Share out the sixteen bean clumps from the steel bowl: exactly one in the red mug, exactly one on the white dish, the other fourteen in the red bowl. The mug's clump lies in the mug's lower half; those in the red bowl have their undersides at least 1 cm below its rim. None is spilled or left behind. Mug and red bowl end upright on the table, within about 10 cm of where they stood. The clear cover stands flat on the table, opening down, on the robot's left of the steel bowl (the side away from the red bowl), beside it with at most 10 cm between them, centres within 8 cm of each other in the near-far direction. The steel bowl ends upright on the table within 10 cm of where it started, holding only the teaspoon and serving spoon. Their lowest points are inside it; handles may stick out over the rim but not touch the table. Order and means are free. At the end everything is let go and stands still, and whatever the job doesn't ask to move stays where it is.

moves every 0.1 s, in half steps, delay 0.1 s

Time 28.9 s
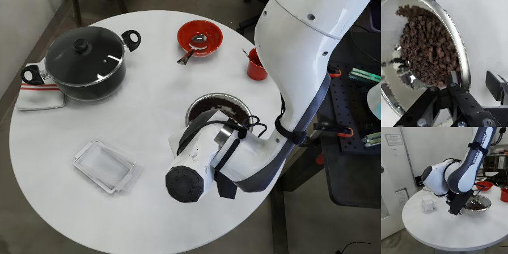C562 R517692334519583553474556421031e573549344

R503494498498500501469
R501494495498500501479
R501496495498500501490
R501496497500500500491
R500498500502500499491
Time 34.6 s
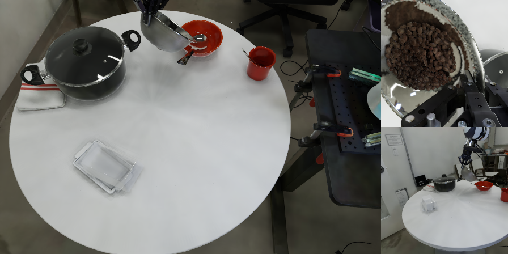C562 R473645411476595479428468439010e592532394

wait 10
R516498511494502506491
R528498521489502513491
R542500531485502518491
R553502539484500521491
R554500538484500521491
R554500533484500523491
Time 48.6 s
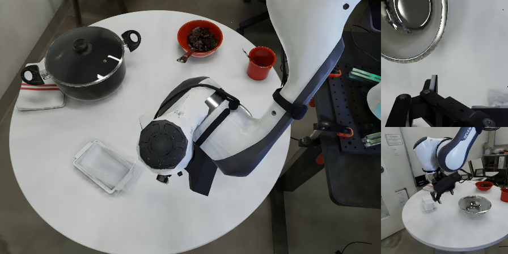C562 R491672323499595532463530412089e577540347

R322526481464502542500
R337532482473502532500
R348536482483502522500
R365540479489500513500
R376542475493500511500
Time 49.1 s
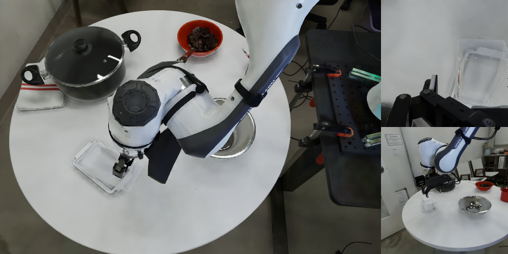C562 R461673322479597514458504409089e571551351

R402544479495500507500
R423542483
R447536485
R466530485
R479524487
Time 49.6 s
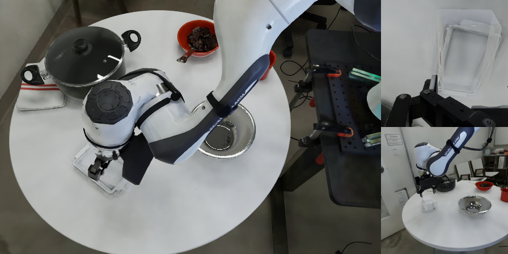C562 R450676321476596511458500409089e567563350

R487522489
R489520490
R490520492
R490516492
R489508497
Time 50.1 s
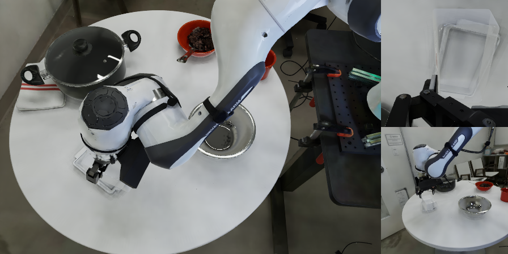C562 R449678319477597511458501409089e566567349

R489500502
R491496505
R496494505
R500496504
R504498502
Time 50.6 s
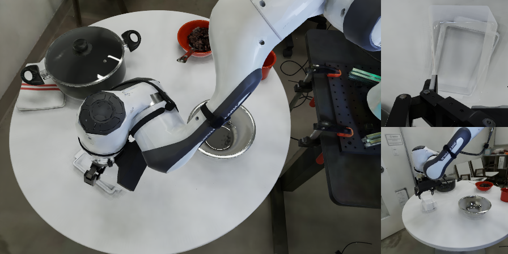C562 R447679319476596512458501409089e566569348

R505498501
R504498500
R504498500
R504498500
R505498501
R505498501
R505498501
R505498501
R505498501
R505498501
R503498501
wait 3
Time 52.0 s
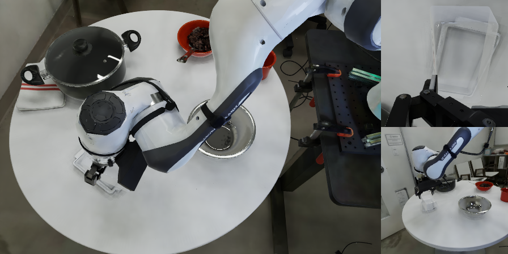C562 R448679319476596512458501409089e566568348

hold
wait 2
R500506504497500499500
R502510508495500496500
R502512511496498493500
R501514513495498491500
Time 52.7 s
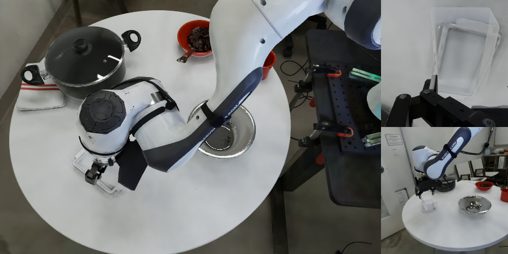C562 R448679320477597512458501409089e566568348

R501518513495498491500
R500518512495498491500
R496522505494498494500
R493526500495500496500
R491528496
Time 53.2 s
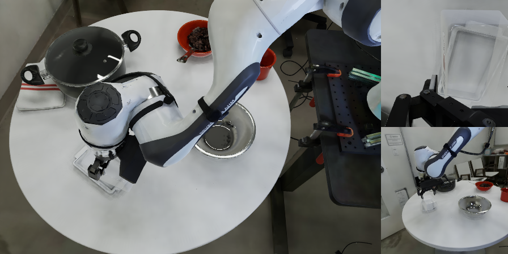C562 R450680323481598511459502409089e566568350

R490530494
R487530494
R485528495
R483528494
R482530492
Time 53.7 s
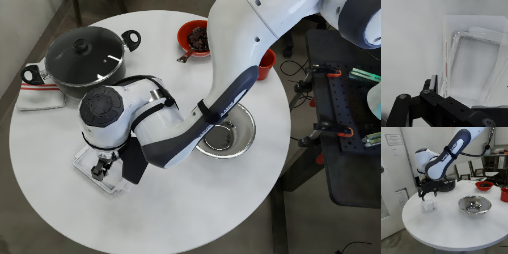C562 R451684323483598511459503409089e565570350

R480528493
R480530493
R479530492
R479528492
R479530492
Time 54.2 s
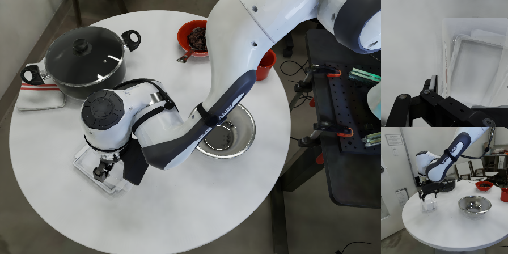C562 R451687323483598511458503409089e565573350

R479530492
R478530490
R478524490
R478518490
R478514490
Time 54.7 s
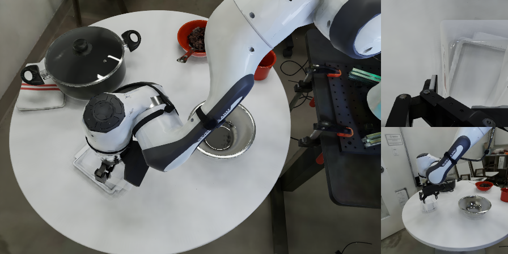C562 R451690323484598511458503409089e565575350

R478512490
R481512491
R481512491
R481510491498498504460
R478502494498500504460
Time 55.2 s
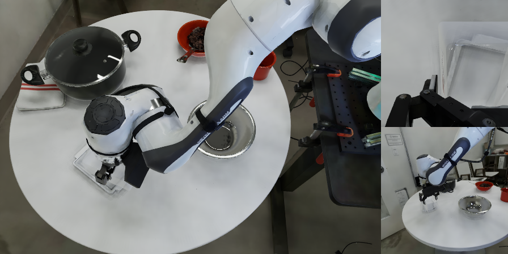C562 R451692323484598510459503409088e565577350

R480494498498500504460
R487494501499500503460
R494494501498500501460
R498494501500500500460
R501494502
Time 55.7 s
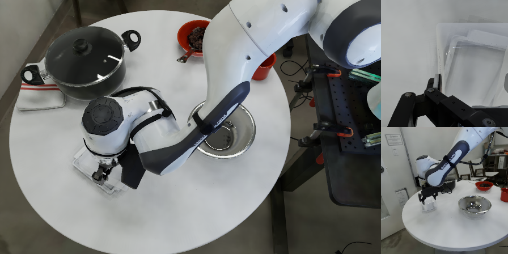C562 R449692322482598509459501409082e564580349

R503494501
R504496502
R504498502
R504498502
R504498502
R504498502
R504498502
R504498502
R504498502
R504496502
R503496501
R503496501
R503498501
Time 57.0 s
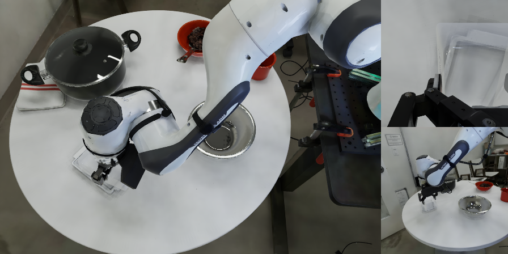C562 R448692322482598509459501409082e564580349

hold
hold
hold
hold
hold
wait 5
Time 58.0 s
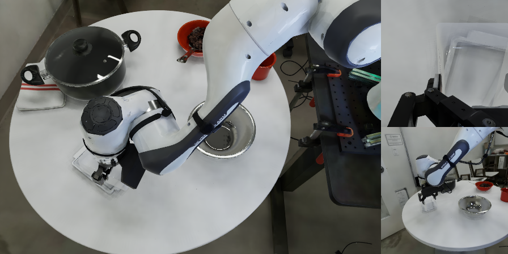C562 R449692322482598509459501409082e564580349

R501480502
R502464499
R515450498
R530444496
R545452494
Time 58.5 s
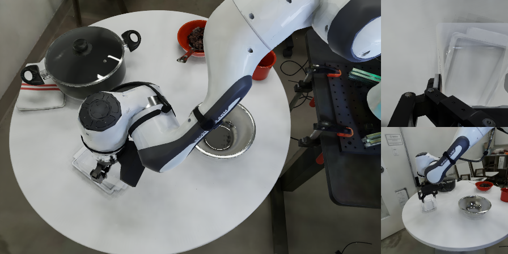C562 R450686322482598510460502408082e565574350

R556460493
R552472493
R544480495
R527486498499504505490
R513492499499504505490
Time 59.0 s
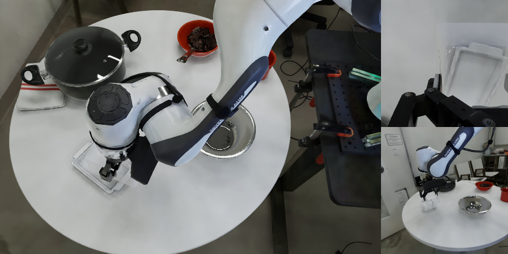C562 R458681321485598509460502408082e567562351

R502496499500504507490
R495498499500504507490
R489500497500504507490
R487500498500504507490
R488500500500502507490
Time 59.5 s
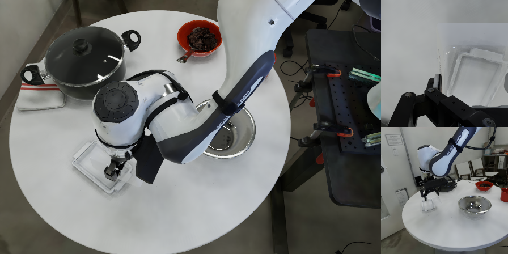C562 R460680321484598509459501409082e568559352

R490500499
R493500500
hold
hold
hold
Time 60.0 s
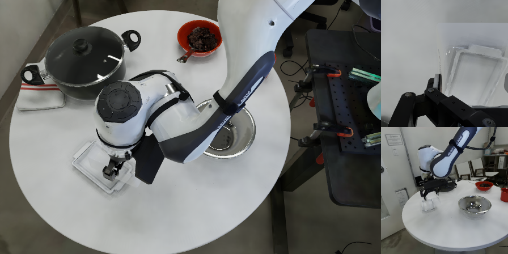C562 R459680321482598509459500409082e568559352

R523500491
R546500484500496500490
R584500474502492499490
R614496466502490499490
R636494462502490499490
R645490464502490499490
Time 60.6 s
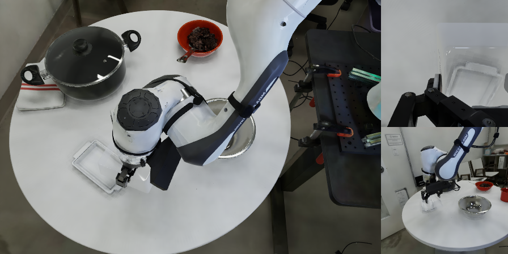C562 R470682315481598507463499407082e571552351

R650492468503490498490
R649494469503488498490
R647498470502488499490
R643502467502490499490
R635506470502490499490
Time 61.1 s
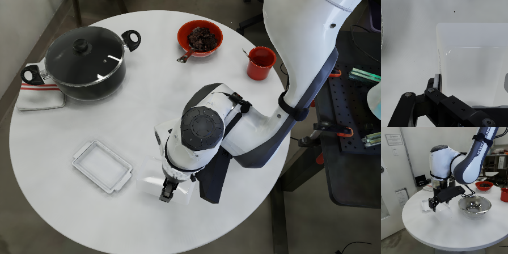C562 R496684308481598506470500405082e578540346

R627510467502492499490
R604508472501492502490
R584508477501492502490
R559512482501494502490
R541518487
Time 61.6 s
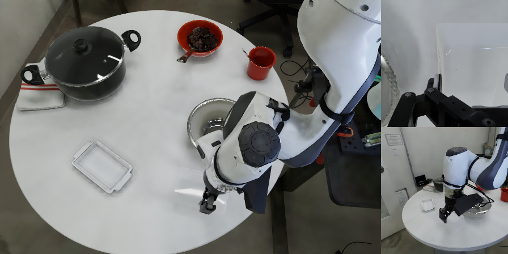C562 R516688303482598505474500403082e583535339

R523526489
R511536491
R501542490
R494548490
R489540490
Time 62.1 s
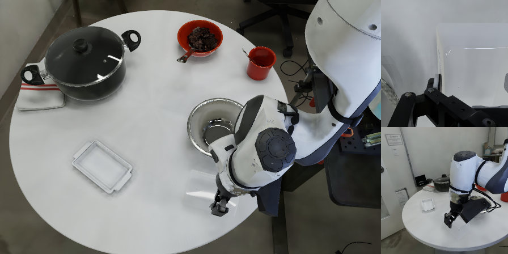C562 R522692303482598505474500403082e584536335

R484528489
R478518485
R475512485
R477512484
R478512485
